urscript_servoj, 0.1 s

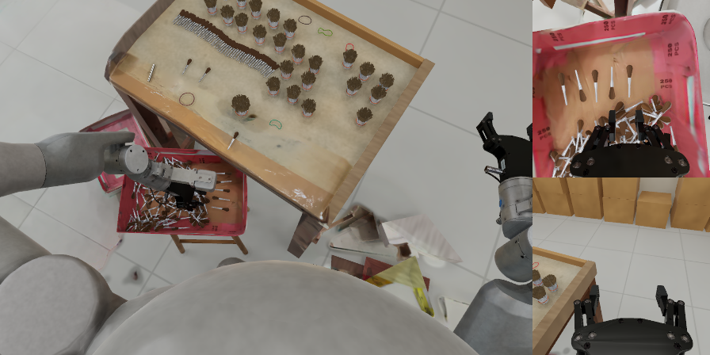R joints 11 11 0 -116 9 53 7, 568 -231 199, 95 15 -27, 16 -99 1, 69. L joints -79 80 132 -102 -35 4 -27, 270 306 -125, 13 -44 -89, -96 -28 -1, 24. Camera 114 41 791, 29 13 -95, 42 -91 0
servoj([0.1988, 0.1960, 0.0031, -2.0248, 0.1618, 0.9194, 0.1283]) # right
rq_move(0) # right
servoj([-1.3803, 1.3958, 2.3001, -1.7730, -0.6089, 0.0735, -0.4646]) # left
rq_move(168) # left

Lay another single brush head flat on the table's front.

servoj([-1.2857, 1.3942, 2.2034, -1.7737, -0.6008, 0.0761, -0.4735]) # left
